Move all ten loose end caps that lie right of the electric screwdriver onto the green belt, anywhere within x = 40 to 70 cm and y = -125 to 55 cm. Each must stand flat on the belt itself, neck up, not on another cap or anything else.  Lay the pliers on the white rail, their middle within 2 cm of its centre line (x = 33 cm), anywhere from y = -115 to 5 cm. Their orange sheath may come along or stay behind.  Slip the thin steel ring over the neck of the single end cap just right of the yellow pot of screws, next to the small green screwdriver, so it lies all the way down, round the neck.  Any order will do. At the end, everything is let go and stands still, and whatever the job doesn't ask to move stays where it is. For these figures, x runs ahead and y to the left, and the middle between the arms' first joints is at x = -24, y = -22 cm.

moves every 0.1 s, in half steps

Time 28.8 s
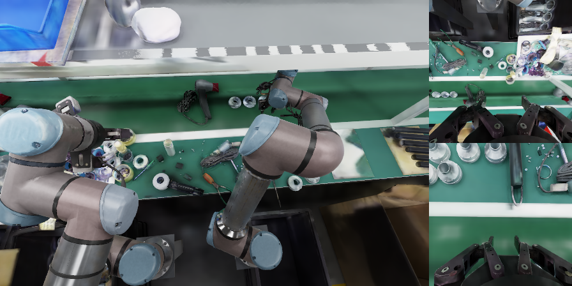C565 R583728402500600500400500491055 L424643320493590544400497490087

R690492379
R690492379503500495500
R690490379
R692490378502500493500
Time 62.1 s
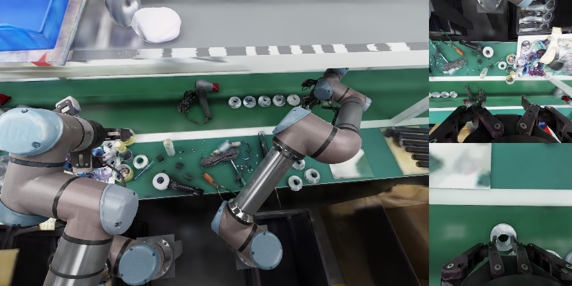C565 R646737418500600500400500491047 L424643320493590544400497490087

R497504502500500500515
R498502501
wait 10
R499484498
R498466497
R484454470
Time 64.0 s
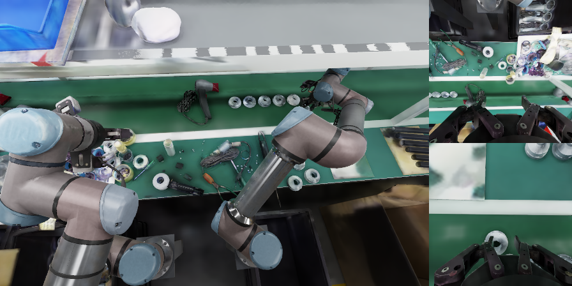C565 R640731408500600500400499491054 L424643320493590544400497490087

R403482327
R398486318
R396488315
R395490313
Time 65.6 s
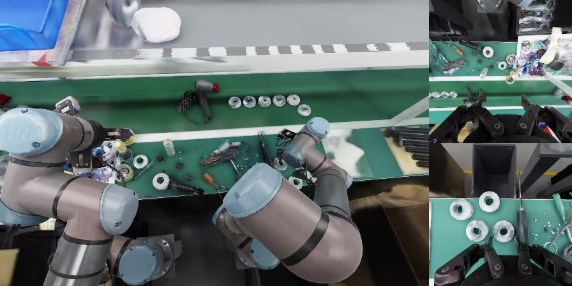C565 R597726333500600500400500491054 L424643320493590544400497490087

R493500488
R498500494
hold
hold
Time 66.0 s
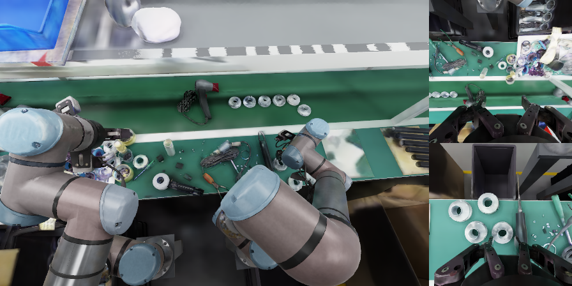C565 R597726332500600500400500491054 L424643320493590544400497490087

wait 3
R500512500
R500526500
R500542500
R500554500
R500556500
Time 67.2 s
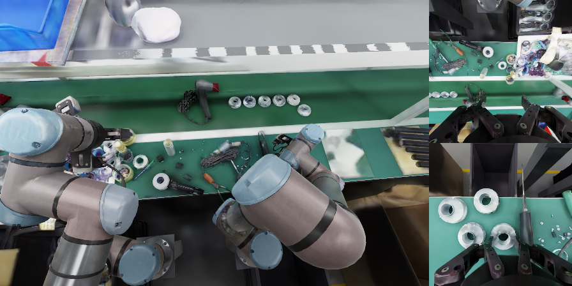C565 R597735332500600500400500491054 L424643320493590544400497490087

R500518500
R500512500500500500460
R500506500500500500460
R499504498500500500460
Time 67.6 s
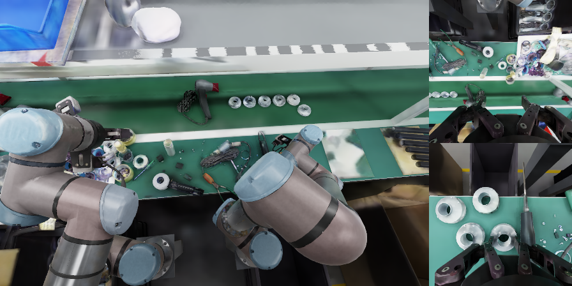C565 R597737332500600500400500491053 L424643320493590544400497490087

R499502498500500500460
R499502498500500500463
R499502498500500500468
R499502498500500500468
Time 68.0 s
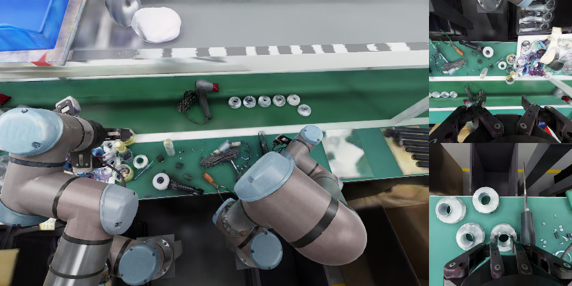C565 R597737332500600500400500491033 L424643320493590544400497490087

R499502498498500501468
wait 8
R498488501
R498474501
R495450509
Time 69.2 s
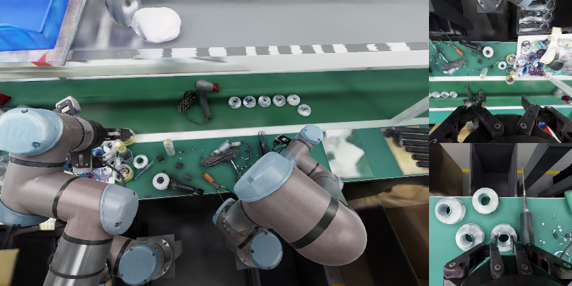C565 R597737332500600499400499491033 L424643320493590544400497490087

R492428519
R473428552
R454432583
R432452620
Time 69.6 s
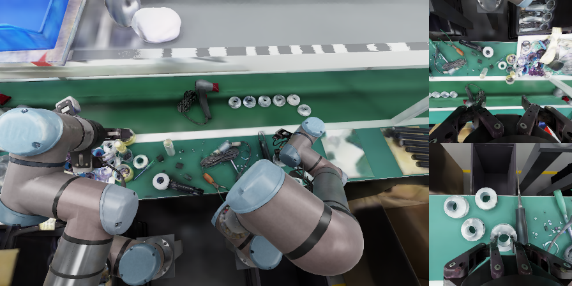C565 R594728337500600500400500491033 L424643320493590544400497490087

R416470651
R405486670
R397496682
R393500687
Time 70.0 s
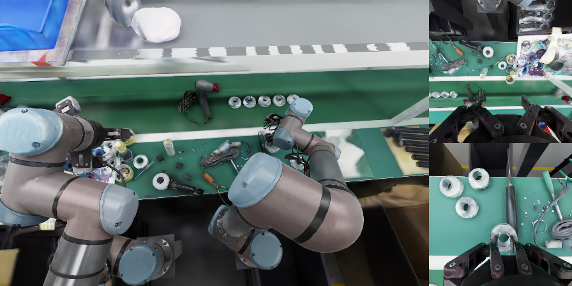C565 R584726356500600500400500491033 L424643320493590544400497490087

R390504690
R390504690
R389506691
R389506688
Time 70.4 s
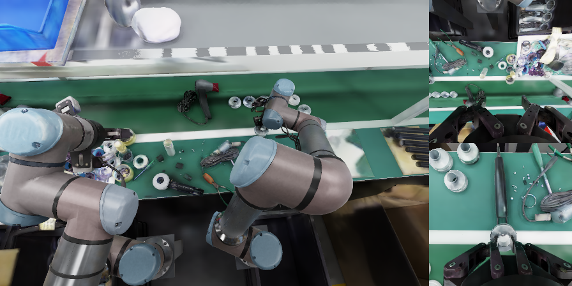C565 R572726379500600500400500491033 L424643320493590544400497490087

R392506686
R398514671
R407522659
R425540624
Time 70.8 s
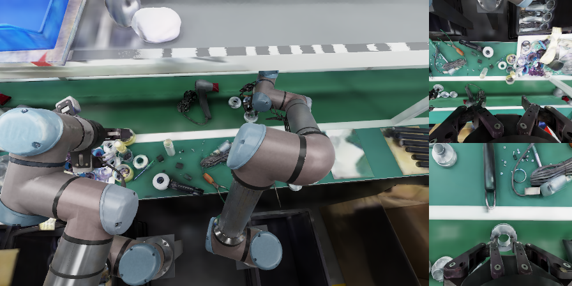C565 R560727400500600500400500491033 L424643320493590544400497490087

R442556595
R462562561
R475560536
R485546520500500500522
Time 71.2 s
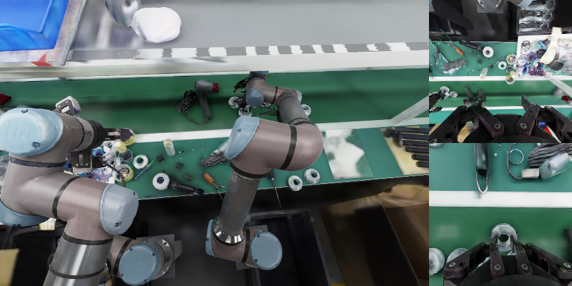C565 R555734408500600499400500491033 L424643320493590544400497490087

R490530510500500500522
R494516505500500500522
R495508504500500500522
R497504502500500500515
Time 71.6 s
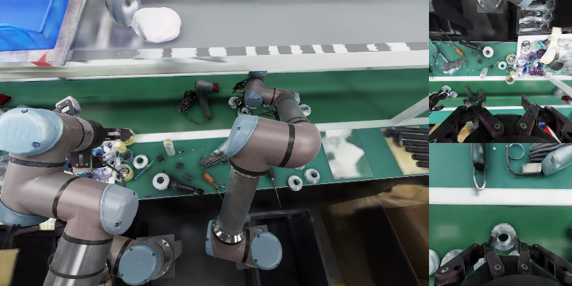C565 R555737409500600499400500491055 L424643320493590544400497490087

R497502502
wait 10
R503482498
R505464496
R524452473
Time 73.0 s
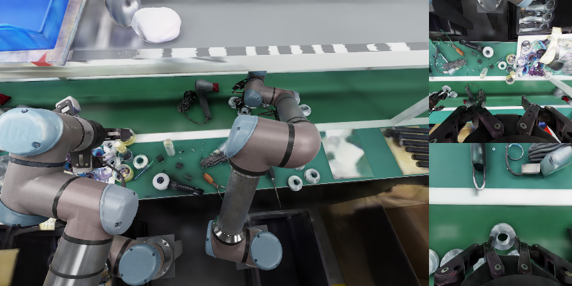C565 R554736409500600499400500491055 L424643320493590544400497490087

R545446451
R578454415
R601466383
R621476363
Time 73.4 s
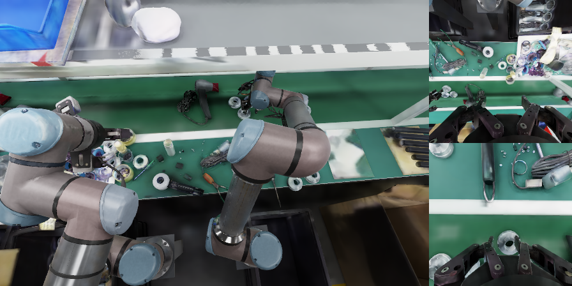C565 R562730400500600499400500491055 L424643320493590544400497490087

R631484350
R637490342
R639492338
R641492337
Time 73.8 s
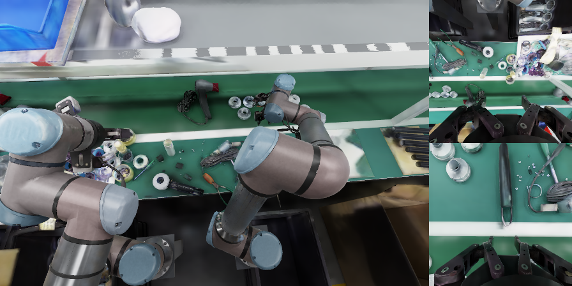C565 R579728382500600499400500491055 L424643320493590544400497490087

R641492337
R641492337
R640492335
R640494335
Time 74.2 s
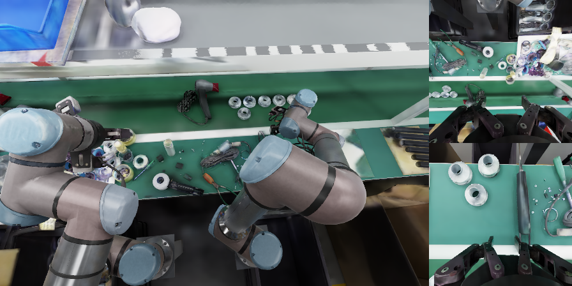C565 R596727363500600499400500491055 L424643320493590544400497490087

R640494335
R633494346
R625494355
R602496381
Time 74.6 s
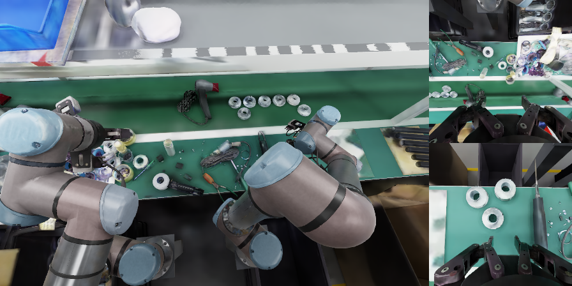C565 R612726344500600500400500491055 L424643320493590544400497490087

R581496402
R554498434
R533498458
R518500478
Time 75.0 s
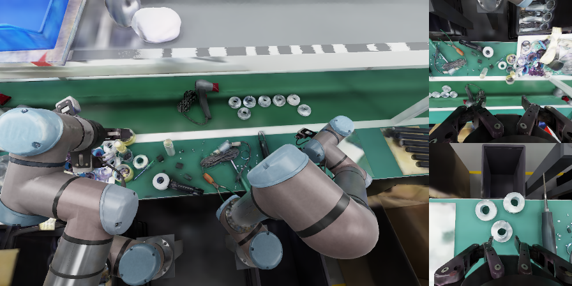C565 R620726335500600500400500491055 L424643320493590544400497490087

R510500490
R503500495
hold
hold
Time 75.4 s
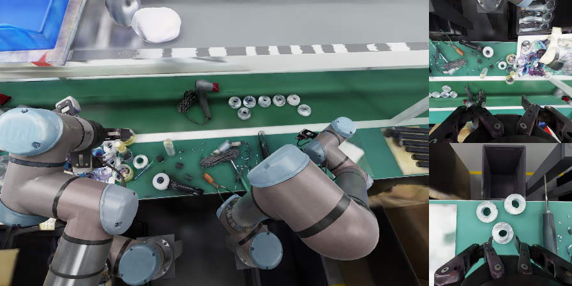C565 R620726334500600500400500491055 L424643320493590544400497490087

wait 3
R500514500
R500526500
R500542500
R500554500
R500556500
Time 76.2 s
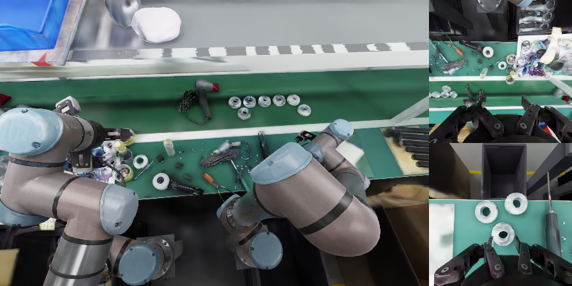C565 R621730334500600500400500491055 L424643320493590544400497490087

R498554501
R498546501
R498538501
R498526501
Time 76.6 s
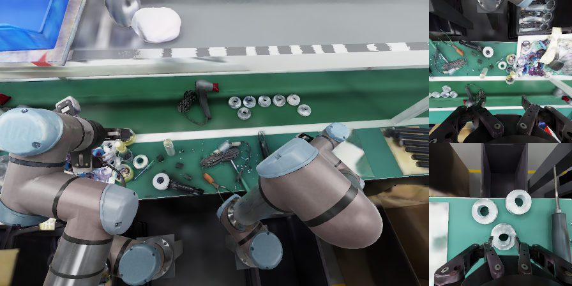C565 R621735334500600500400500491055 L424643320493590544400497490087

R498518501
R498512501501500502460
R497508500501500502460
R497504500501500502460
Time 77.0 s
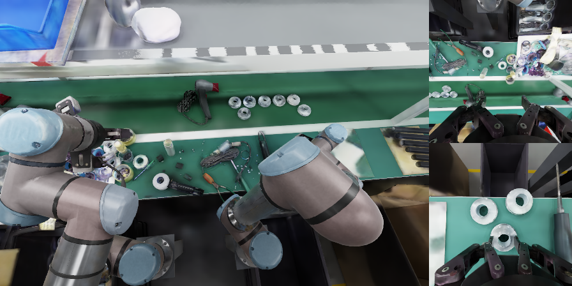C565 R621737334500600500400500491046 L424643320493590544400497490087

R500504500500500500460
R500502500500500500463
R500502500500500500469
R500502500500500500469
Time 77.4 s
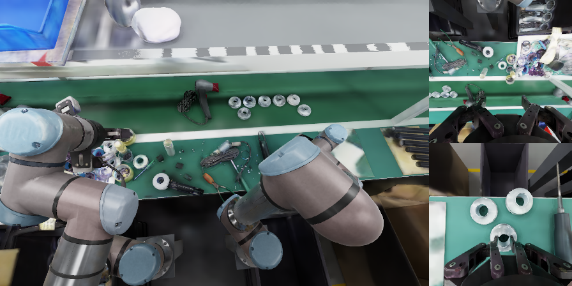C565 R621737334500600500400500491032 L424643320493590544400497490087

R500502500500500500469
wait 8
R499484498
R499470498
R506444511
R514422524
R537424565
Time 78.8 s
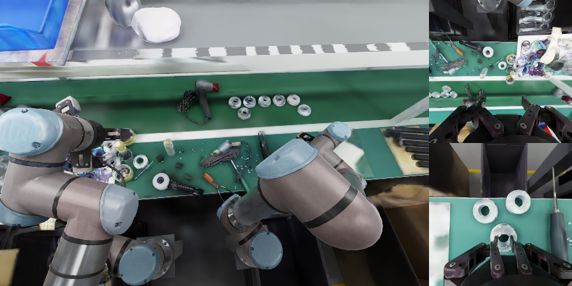C565 R621732335500600500400500491032 L424643320493590544400497490087

R555434602
R577454641
R593474669
R603488687
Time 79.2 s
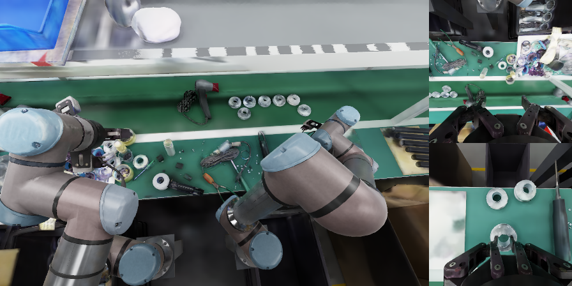C565 R630726349500600500400500491032 L424643320493590544400497490087

R607496696
R609500702
R609502705
R609504705
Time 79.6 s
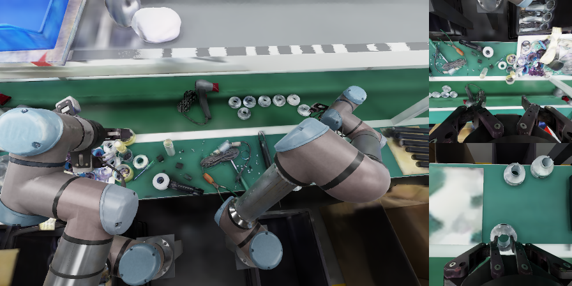C565 R641726370500600500400500491032 L424643320493590544400497490087

R609504705
R608504703
R607504701
R600510689
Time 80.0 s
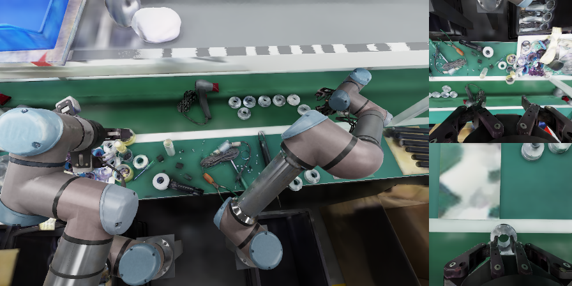C565 R657727398500600500400500491032 L424643320493590544400497490087

R594518676
R575536642
R557554610
R535562572
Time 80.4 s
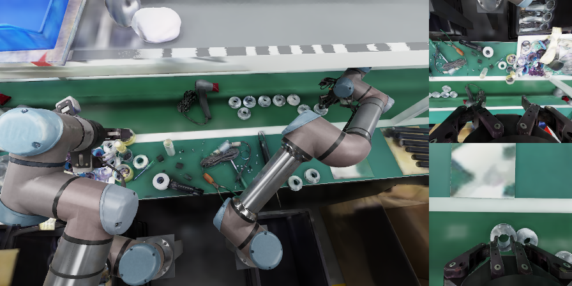C565 R667730416500600500400500491032 L424643320493590544400497490087

R519562543
R509546524500500500523
R503530513500500500523
R501516507500500500523
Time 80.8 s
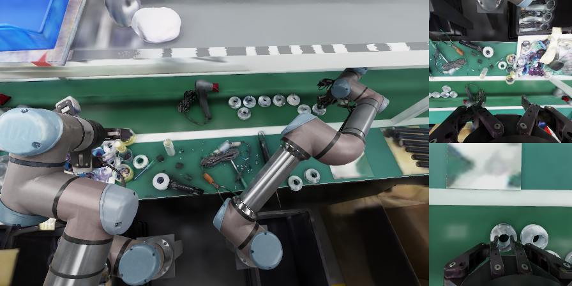C565 R669737419500600500400500491036 L424643320493590544400497490087

R499506506500500500523
R498502504500500500514
hold
hold
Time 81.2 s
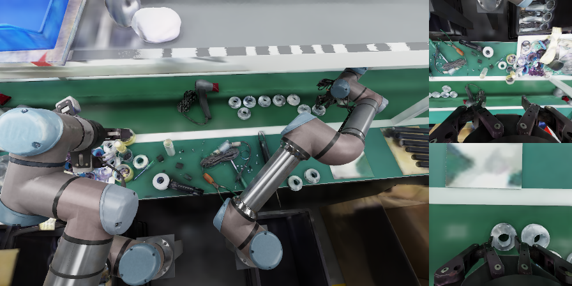C565 R669737420500600500400500491055 L424643320493590544400497490087

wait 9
R499480496
R498462491
R489450457
R479442425
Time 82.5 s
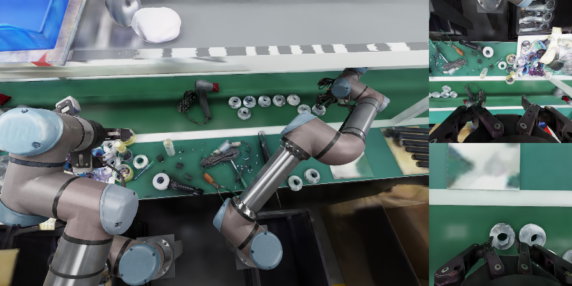C565 R668734419499600500400499491055 L424643320493590544400497490087

R464454375
R452464337
R442474308
R435482293
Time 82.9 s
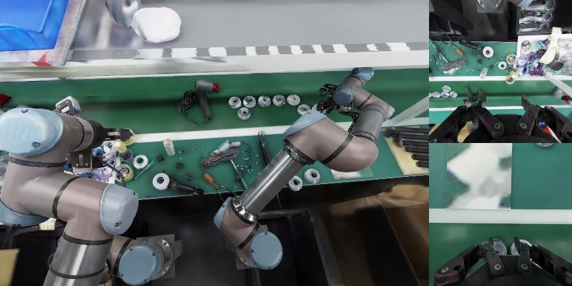C565 R664730404499600500400499491055 L424643320493590544400497490087

R431486284
R431490282
R430490280
R431492279
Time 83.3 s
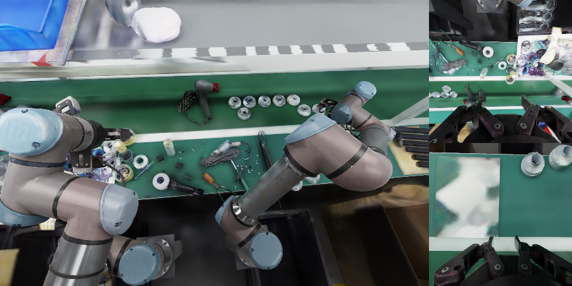C565 R655728376499600500400499491055 L424643320493590544400497490087

R431492279
R430492280
R430492280
R430492280
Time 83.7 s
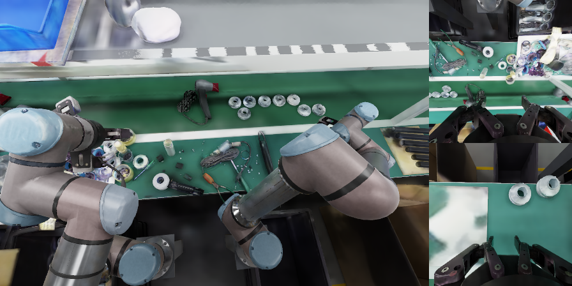C565 R647727349499600500400499491055 L424643320493590544400497490087

R433492290
R436492301
R446494336
R455496367
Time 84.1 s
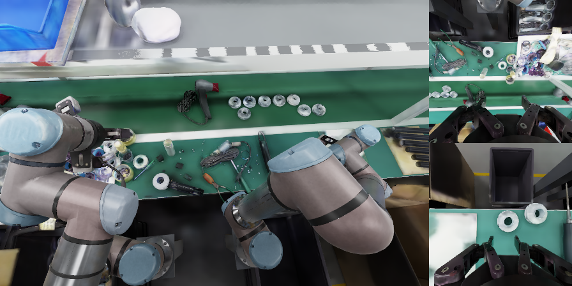C565 R639726325499600500400499491055 L424643320493590544400497490087

R470498411
R482498445
R492498471
R496498485
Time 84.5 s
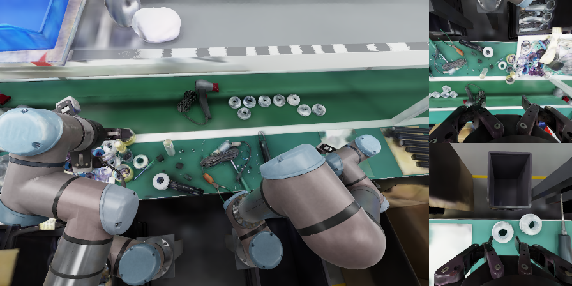C565 R636726317499600500400499491055 L424643320493590544400497490087

R499498493
R500498497
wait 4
R500514500
R500528500
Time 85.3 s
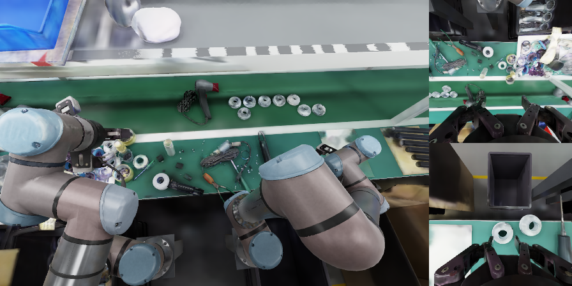C565 R636726316500600500400500491055 L424643320493590544400497490087

R500544500
R500556500
R500556500
R500554500
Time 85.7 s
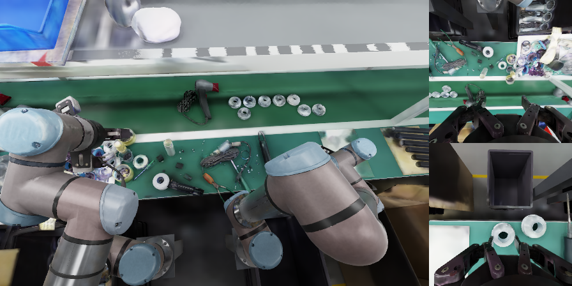C565 R637731316500600500400500491055 L424643320493590544400497490087

R500546500
R498538501
R498526501
R497518500
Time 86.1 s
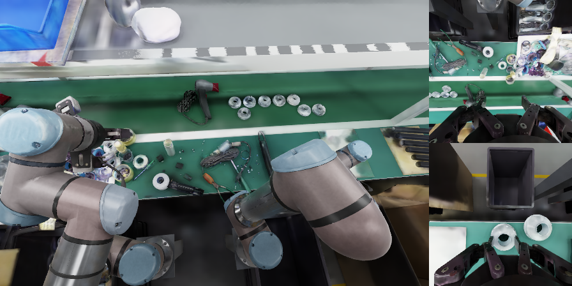C565 R637736317500600500400500491055 L424643320493590544400497490087

R497512500500500500460
R497508500500500500460
R498506501500500500460
R500504500500500500460
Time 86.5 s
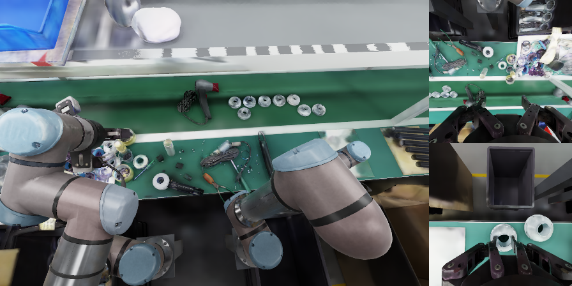C565 R637737316500600500400500491037 L424643320493590544400497490087

R500502500500500500463
R500502500500500500468
R498502501500500500468
R498502501500500500468
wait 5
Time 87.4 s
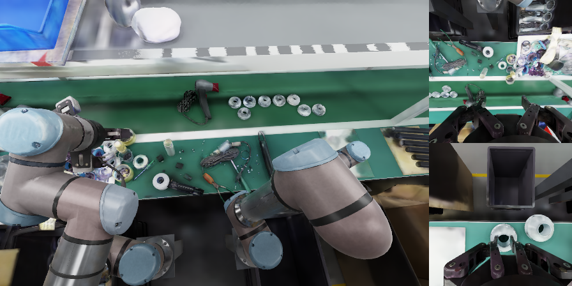C565 R637737317500600500400501491032 L424643320493590544400497490087

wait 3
R497486500
R497470500
R490446510
R487422523
R463424563
